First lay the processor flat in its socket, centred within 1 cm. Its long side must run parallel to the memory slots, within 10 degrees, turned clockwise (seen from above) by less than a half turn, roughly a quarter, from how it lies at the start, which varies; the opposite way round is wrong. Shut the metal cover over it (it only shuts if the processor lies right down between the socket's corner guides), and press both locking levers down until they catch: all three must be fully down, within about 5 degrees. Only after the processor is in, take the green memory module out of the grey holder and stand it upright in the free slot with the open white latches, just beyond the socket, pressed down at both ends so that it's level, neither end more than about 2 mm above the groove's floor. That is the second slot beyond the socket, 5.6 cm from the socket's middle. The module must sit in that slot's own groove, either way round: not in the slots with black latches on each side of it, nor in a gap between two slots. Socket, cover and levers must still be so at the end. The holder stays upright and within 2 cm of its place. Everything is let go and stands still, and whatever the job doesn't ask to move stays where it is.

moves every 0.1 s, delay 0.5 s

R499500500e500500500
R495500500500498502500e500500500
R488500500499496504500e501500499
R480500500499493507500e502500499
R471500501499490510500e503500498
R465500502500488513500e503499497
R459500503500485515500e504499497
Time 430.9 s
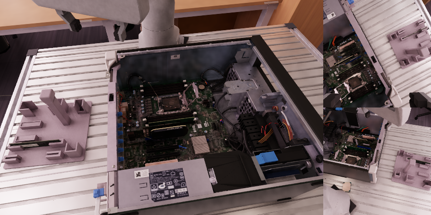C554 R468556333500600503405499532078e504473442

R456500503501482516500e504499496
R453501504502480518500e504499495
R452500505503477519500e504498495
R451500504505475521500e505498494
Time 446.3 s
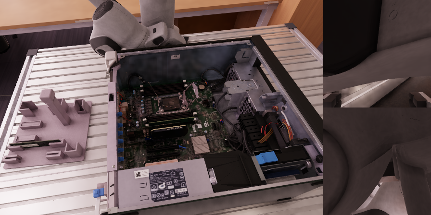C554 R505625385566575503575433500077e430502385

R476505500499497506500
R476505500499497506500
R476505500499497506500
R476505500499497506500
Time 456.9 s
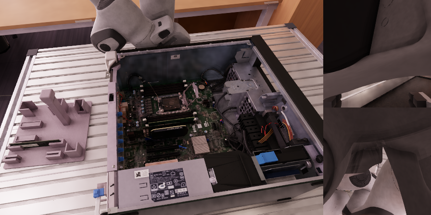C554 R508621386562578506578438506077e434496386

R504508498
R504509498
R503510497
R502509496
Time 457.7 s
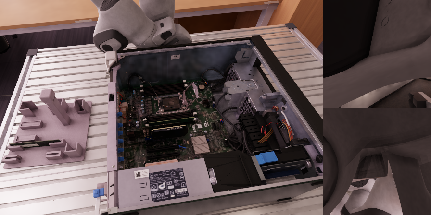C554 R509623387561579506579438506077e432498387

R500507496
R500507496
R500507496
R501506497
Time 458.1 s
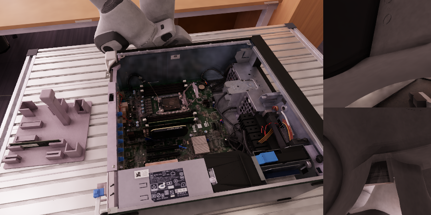C554 R509624387562578506578438506077e431500387

R501505497
R501504497
R500504497
R500504497
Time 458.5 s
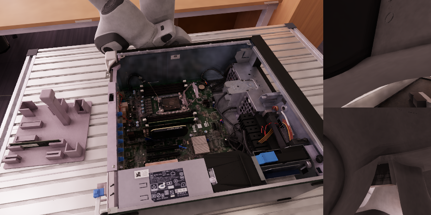C554 R509625387562579506578438506077e430501387

R500503497
R501502498
hold
hold
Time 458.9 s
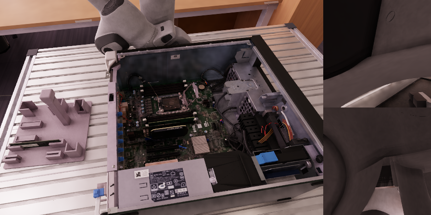C554 R509626386562578506578438507077e429502387

hold
hold
hold
hold
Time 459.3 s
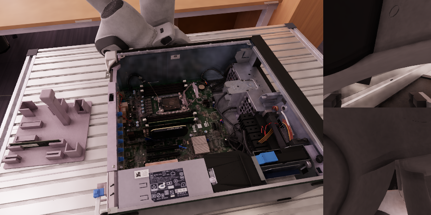C554 R509626386563577505577437506077e428503387

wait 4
R497499500
R495499500
R493499499
R491499498
R488499498
R486499497
R484499496
R482500496499500502500
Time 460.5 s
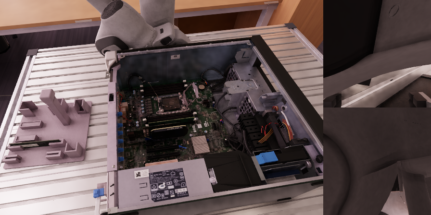C554 R509627386563577505577437506077e428504387

R481500496
R480500496
R478500497
R477501497499500503500
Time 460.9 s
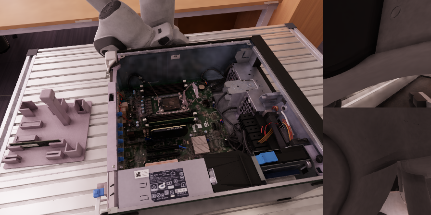C554 R508626385564577505576436505077e428503387

R476501497
R476502497499500503500
R475502498499500503500
R475502498500501504500
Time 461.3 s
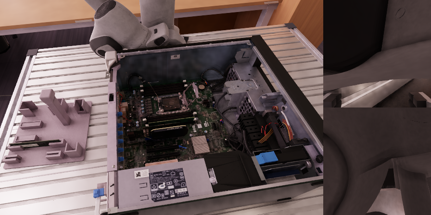C554 R504626384564577503577436504077e429502387

R475503499500501504500
R475503500500501504500
R477503500500501504500
R478503500500500504500
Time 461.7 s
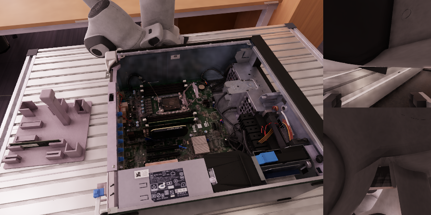C554 R500626383564577501577436502077e430500387

R481503501500500504500
R484503501500499503500
R486503502500499503500
R488503502
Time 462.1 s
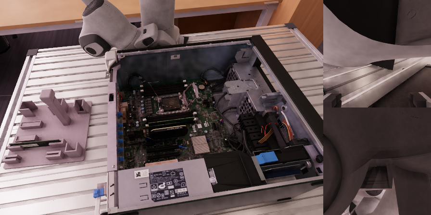C554 R496626382563578499578437500077e431499388

R489503502
R489503502
R489503502
R490503502
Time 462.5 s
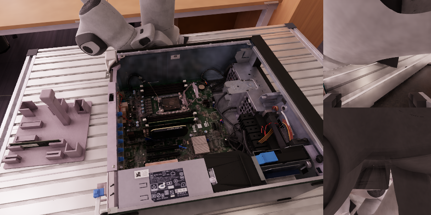C554 R494626382562579498579438500077e431498389

R492503502
R495503501
R497503501
R498503502
R498503502
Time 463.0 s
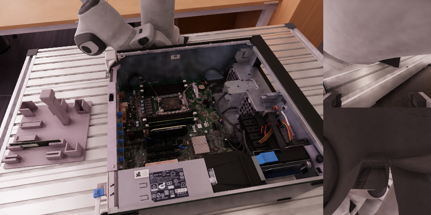C554 R492626382561579498579439501077e432498389

R498503502
R499503502
R499503502
R499503502
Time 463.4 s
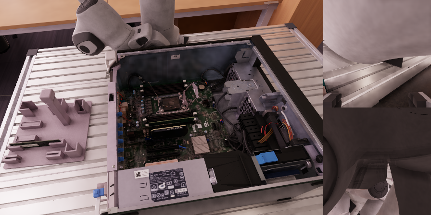C554 R491626382561580498580439501077e432497389

R499503502
R499503502
R499503502
R499503502
R496503501
R494504501
R491504501500500501500
R489504500
R486505500500500502500
R485505499
R484505499500500503500
R483505499
R482505500500501503500
R481505500500502503500
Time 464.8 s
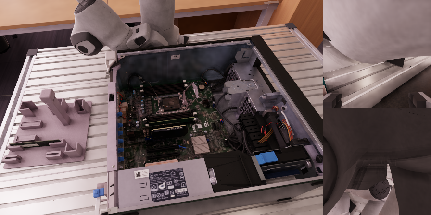C554 R489626382561580498580439502077e432497389

R481505500500503503500
R480505500500503503500e500500500
R480505500500504503500e499500501
R480505500500505503500
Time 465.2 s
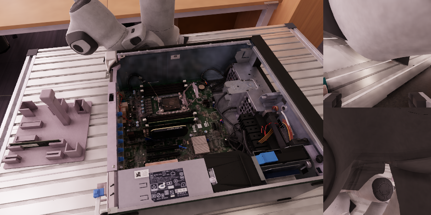C554 R485626382559580496581441502076e433496390

R481505498499505502500
R483505497499506502500
R483505496499507502500
R483505496499508502500
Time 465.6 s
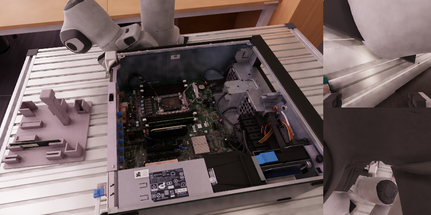C554 R480626382557582495582443500076e433495391

R482505497499509502500
R482505497499510502500
R482505498499510502500
R482505498500511502500
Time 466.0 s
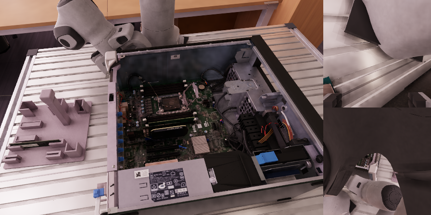C554 R474627382555583493583445497076e433495392

R483505499500511502500
R483505499500511502500
R483505500500512502500
R483505500500512503500
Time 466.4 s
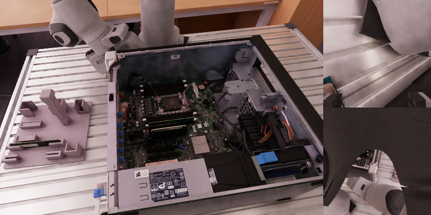C554 R468627382552585489584447491076e433494394

R484505501501512503500
R485505501501512503500
R489505500501511502500
R492505500501509501500
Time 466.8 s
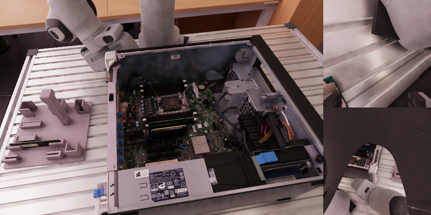C554 R462627383549586485584449483076e433494398

R496505499501507501500
R498504498501506500500
R500504497500505500500e497503509
R501504497500504500500e497503508
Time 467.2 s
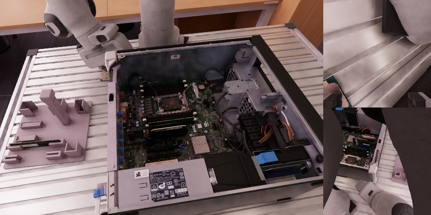C554 R457628384544587481584452475076e433493401

R502504497500504500500
R503504497
R504504497
R505504497
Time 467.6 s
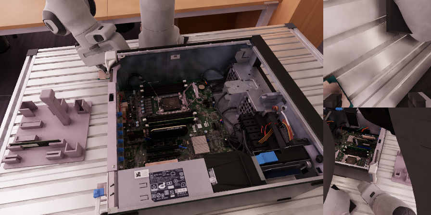C554 R455628384543588480583453472076e433493402

R505504497
R505504497
R505504498
R505504498
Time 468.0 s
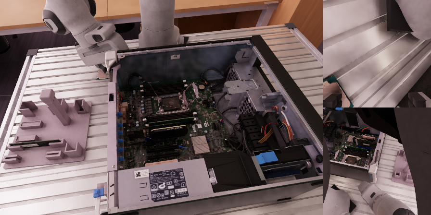C554 R454628384542588478583453470076e433493403

R505504498
R505504498
R505504498
R504498498
R502491499501500501500
R499487501503503502500
R495482504505506503500
R487481511510517507500
R481482517515527510500
R478483521518535513500
